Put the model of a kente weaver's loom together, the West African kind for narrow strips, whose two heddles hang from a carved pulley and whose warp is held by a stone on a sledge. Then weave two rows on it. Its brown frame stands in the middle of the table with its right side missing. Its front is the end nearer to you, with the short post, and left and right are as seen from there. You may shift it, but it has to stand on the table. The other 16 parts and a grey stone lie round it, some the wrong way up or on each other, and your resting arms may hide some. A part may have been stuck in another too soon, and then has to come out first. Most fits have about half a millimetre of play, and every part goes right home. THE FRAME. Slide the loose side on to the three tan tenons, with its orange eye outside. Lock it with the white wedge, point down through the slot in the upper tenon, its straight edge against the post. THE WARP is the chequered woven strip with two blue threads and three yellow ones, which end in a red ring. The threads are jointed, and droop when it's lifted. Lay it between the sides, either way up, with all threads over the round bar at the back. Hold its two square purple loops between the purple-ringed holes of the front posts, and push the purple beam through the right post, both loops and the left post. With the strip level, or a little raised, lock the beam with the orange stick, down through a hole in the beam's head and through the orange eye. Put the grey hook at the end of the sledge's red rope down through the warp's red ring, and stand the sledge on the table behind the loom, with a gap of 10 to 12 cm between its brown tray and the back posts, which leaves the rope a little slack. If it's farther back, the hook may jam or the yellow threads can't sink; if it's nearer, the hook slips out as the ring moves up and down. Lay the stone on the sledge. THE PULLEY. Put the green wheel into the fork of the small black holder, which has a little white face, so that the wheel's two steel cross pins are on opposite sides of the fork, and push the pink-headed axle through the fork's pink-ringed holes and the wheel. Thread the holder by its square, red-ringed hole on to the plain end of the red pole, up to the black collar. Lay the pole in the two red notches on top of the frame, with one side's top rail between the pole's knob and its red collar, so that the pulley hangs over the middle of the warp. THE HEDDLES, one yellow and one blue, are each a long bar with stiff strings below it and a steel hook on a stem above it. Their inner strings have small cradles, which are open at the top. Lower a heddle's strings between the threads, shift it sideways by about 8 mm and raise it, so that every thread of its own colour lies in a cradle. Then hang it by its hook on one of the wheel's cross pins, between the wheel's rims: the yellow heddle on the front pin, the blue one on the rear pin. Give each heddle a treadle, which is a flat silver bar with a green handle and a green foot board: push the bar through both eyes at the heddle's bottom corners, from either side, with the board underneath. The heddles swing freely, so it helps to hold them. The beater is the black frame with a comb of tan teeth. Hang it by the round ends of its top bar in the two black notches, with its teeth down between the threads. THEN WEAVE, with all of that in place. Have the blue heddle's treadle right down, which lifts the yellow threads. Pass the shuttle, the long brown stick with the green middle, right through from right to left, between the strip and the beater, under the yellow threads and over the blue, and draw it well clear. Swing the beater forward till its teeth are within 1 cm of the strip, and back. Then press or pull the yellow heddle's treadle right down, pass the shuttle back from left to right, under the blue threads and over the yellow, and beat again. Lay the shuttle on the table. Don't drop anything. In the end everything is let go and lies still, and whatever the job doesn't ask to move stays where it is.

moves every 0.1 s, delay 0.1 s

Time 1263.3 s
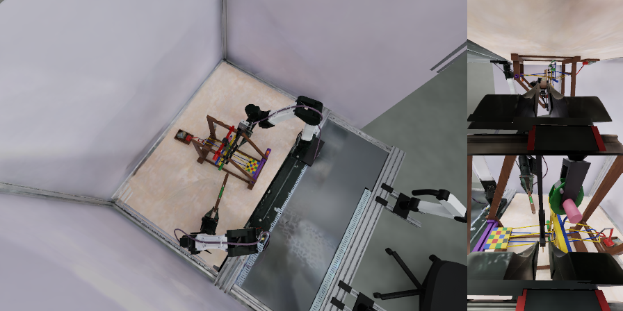C574 R503786344446507416416497554021 L478798263521570568405498531016

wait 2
R501499498
R500498497
R500497496
R500497497
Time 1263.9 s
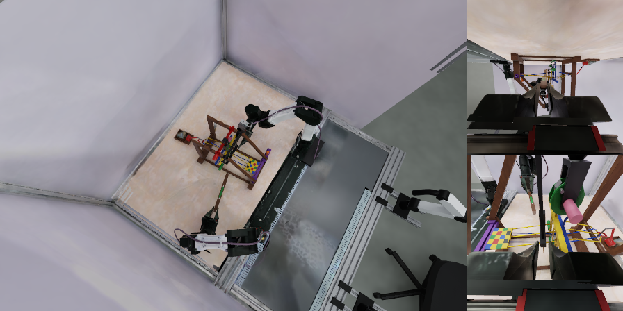C574 R503786344446507416416498554021 L478798263521570568405498531016

R500497498
R500498500
hold
hold
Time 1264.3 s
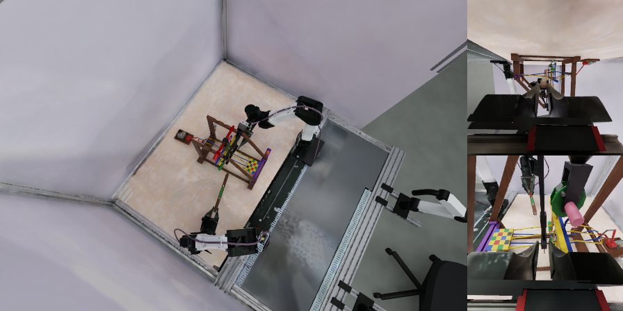C574 R503785343447507416415498553021 L478798263521570568405498531016

hold
R499499500500500500478
R499499500501500500479
R499499500500500500488
R499499500501501501488
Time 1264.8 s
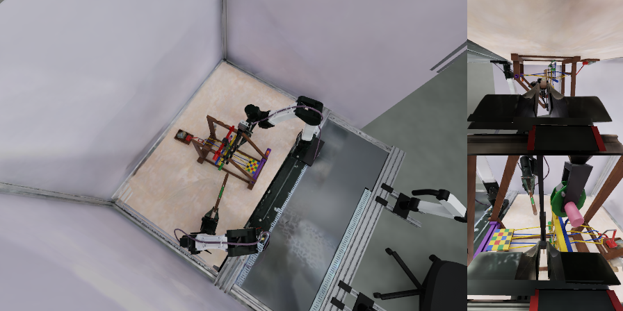C574 R503785343447507416415499553012 L478798263521570568405498531016

R499500500501501501488
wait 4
R499498501
R499497501
R499496501
R499496501
